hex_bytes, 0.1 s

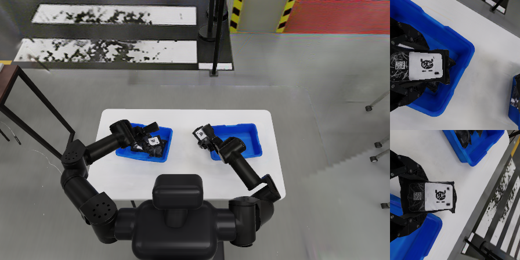R 83 1294 672, -30 76 58, 81 -12 58, 64. L -236 1298 650, 29 92 25, 39 13 -91, 66. Camera 1411, 2 87 50, 100 -2 0

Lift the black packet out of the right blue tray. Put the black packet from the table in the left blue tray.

85576A83185080C789C517827F17FD7C67F18E0BF1
